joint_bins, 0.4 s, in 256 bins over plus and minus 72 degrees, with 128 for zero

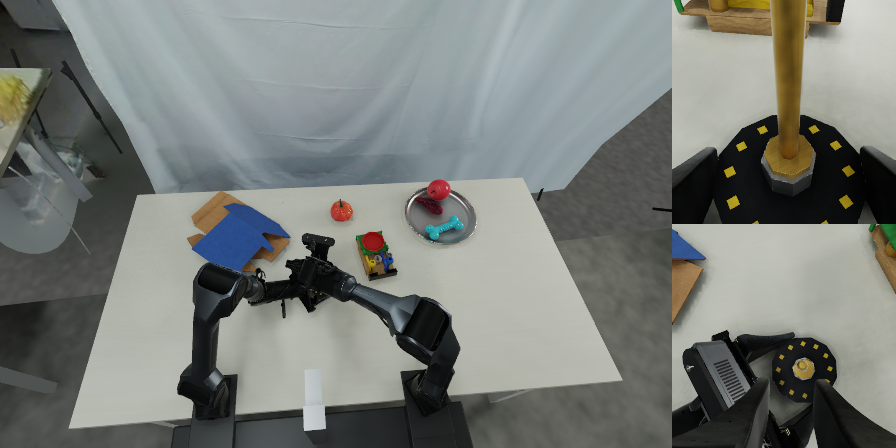R joints 29 103 -79 -28 59 82, 297 3 164, 48 -2 -87, -21 -97 -9, 25. L joints -27 124 -42 54 -53 -13, 318 -5 10, 32 -82 -47, -93 -36 1, 80. Camera -149 -11 1054, 56 -4 -83, -3 -100 3

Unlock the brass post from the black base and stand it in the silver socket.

128 128 128 128 128 128 60 128 128 128 128 128 128 176
